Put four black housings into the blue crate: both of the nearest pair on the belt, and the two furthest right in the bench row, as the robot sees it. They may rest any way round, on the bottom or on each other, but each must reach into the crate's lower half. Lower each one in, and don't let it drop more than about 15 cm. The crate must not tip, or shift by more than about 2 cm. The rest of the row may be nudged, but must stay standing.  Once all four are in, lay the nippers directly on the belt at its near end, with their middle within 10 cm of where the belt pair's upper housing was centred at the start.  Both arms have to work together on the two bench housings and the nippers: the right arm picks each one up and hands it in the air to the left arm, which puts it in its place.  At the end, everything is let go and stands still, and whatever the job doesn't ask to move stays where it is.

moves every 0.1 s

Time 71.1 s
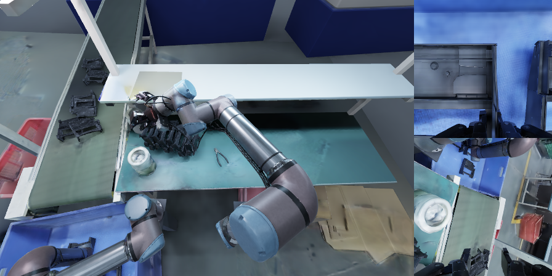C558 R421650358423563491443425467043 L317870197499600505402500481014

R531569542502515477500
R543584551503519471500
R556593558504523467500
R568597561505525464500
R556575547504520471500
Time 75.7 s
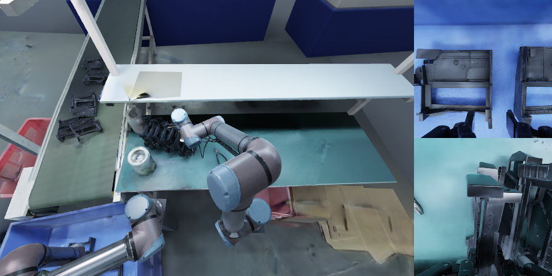C558 R478727400512595529401508513023 L318848199499600506402500482045

R500500501500500500472 L504477509501502499500
R500499501500500500483 L504478510
R500499501500500500483 L504478511501503499500
R500499501500500500483 L504478511501503499500
R505496500 L505478513502503499500
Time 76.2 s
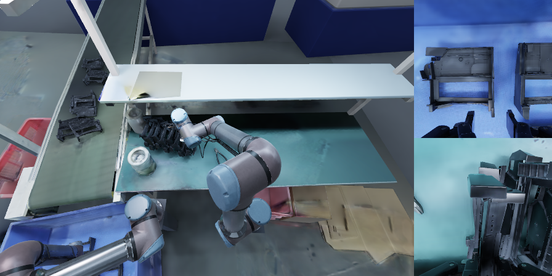C558 R477727400512595529401509512018 L319841201500600507401501484045

R510493499 L505478513502503499500
R520485497 L508472519502504499500
R529477495 L510466524503505498500
R530468484 L513455533504506498500
R528462474 L515447539504507497500
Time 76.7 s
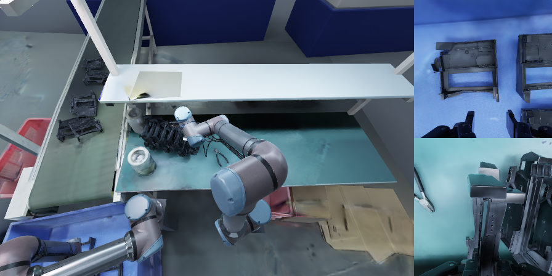C558 R482723400512595529401509512018 L321834206502600509401503487045

R520454467 L518437546505509497500
R512448463 L520430551505510496500
R506459471 L516445541504508497500
R502454477 L517442543505508497500
R499448485 L518440545505509497500
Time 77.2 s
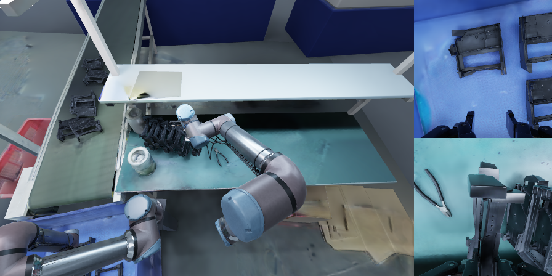C558 R487710391512595529401509512018 L326815219506599513400506496045

R498439490 L520433550506510496500
R497433492 L522427554506511496500
R497446495 L517443542505508497500
R497445495 L518442543505509497500
R497443495 L519440545505509497500
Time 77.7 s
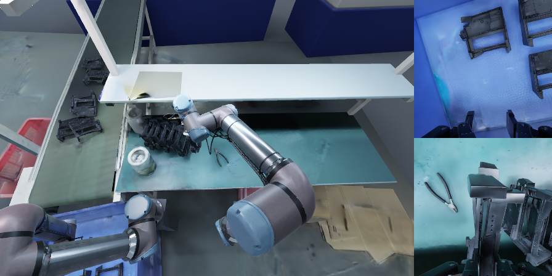C558 R486692388512595529401509512018 L331794234511598518401510507045

R497442495 L520435548505510496500
R497442495 L521431551505510496500
R497449496 L519437546505509496500
R498456496 L517444541505508497500
R498466497 L514456532504506498500
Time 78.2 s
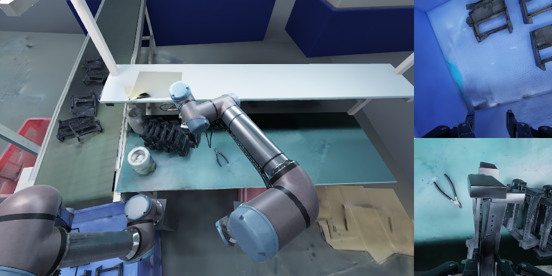C558 R485677387512595529401509512018 L336777247516596521402513516045

R499474497 L511466525503505498500
R499483498 L508478517502503499500
R500489498 L505487510
R500493499 L503493506
R500496499 L502497503
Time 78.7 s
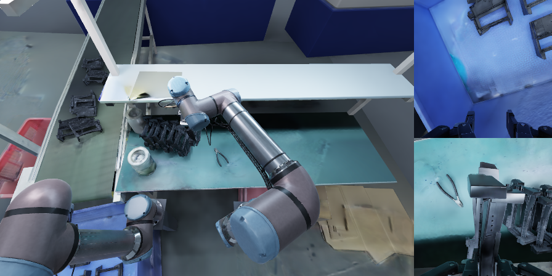C558 R485671387512595529401509512018 L339768253518596523403513521045

R500497499 L501499502
R500498499
hold
hold
hold
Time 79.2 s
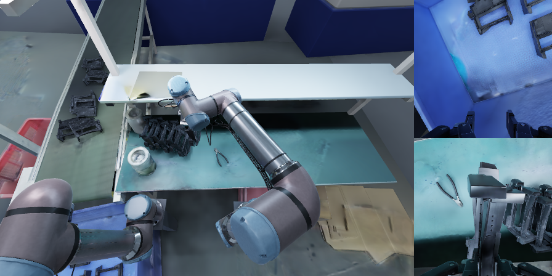C558 R485671387512595529401509513018 L339768253518596523403513521045

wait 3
L498498503500501500500
L492493512502503499500
L484483527504507499500
L474470546506511499500
L466455566509516499500
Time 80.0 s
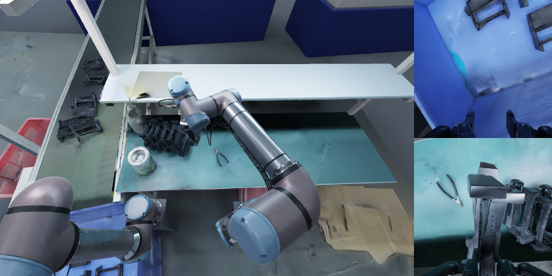C558 R485671387512595529401509513018 L336765259520595525404514526045

L463440587511520498500
L465425607513523497500
L475438588511519497500
L483427601512521496500
L494414613513523495500
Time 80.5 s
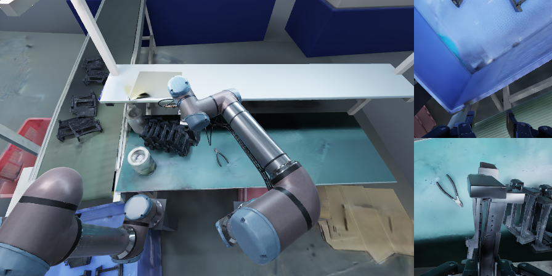C558 R485671387512595529401509513018 L327746287529591531412513547045

L498429592511519496500
L510414605512522495500
L511435577509516496500
L524417592511520494500
L540401603512523493500
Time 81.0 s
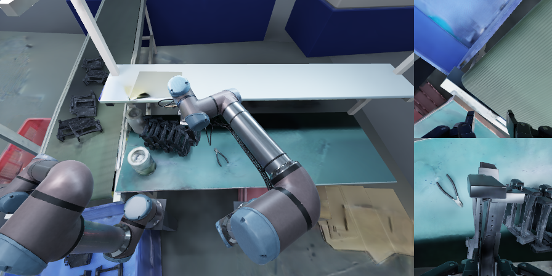C558 R485671387512595529401509513018 L330723315541585534425511565045

L536417585510519494500
L553402591511521492500
L542427565508516494500
L558413570509518493500
L572402570509520492500
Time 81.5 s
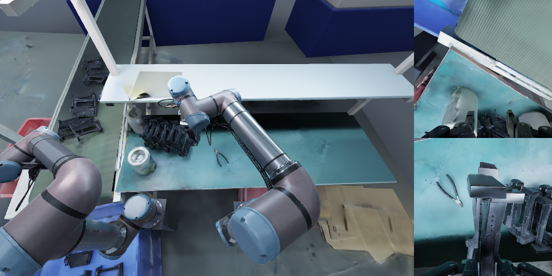C558 R485671387512595529401509513018 L343697340554578532440509580045

L561419555508517493500
L572411553508518492500
L578410545508518492500
L563429533506514494500
L567428528506514493500
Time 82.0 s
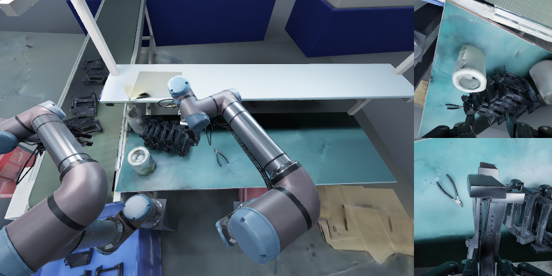C558 R485671387512595529401509513018 L365671356566570527456506590045

L564433522505513494500
L559439517504512494500
L548451512503510495500
L533467507502506497500
L519480503502504498500
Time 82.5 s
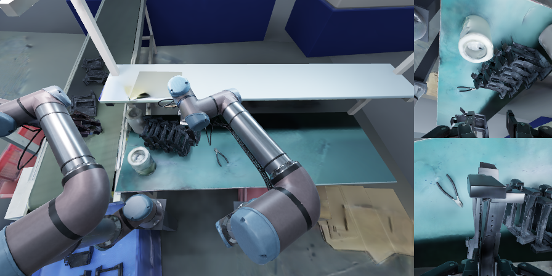C558 R485671387512595529401509513018 L380655361572566522467505594045

L510489501
L505494500
L502496500
L501498500
hold
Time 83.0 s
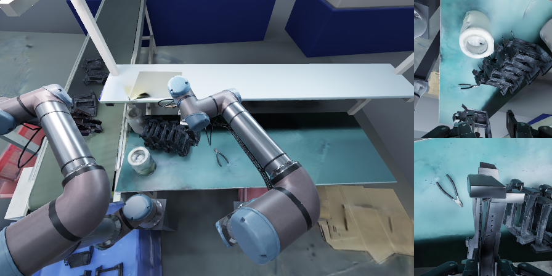C558 R485671387512595529401509513018 L382654361573565522468505595045

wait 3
R493501500500499502490
R475505499500498508490
R448508498501496516490
R416511494500493525490
R387511486500489534490
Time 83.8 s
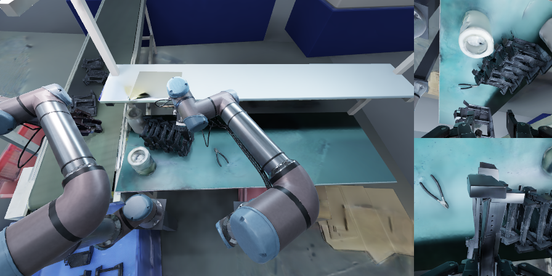C558 R474672386500595530400497510018 L382653361573565522468504595045

R364506476499485542490
R389503478499487534490
R381496467497484537490
R379487455496481539490
R405488461497485531490
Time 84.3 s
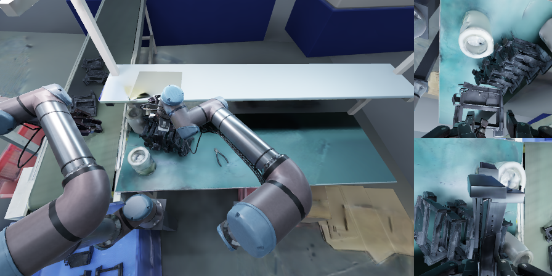C558 R438672379459588525409459495018 L382653361573565522468504595045

R402481449496482533490
R407476441495480533490
R412472434495479533490
R424472435495479530490
R444477446496483523490
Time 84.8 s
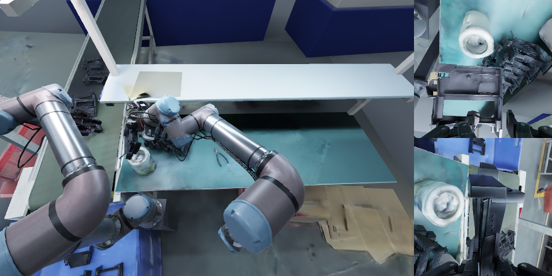C558 R410665362428569510430431481018 L382653361573565522468504595045

R464485462497488515490
R480491477498493509490
R490496488499496505490
R495499494
R498500497
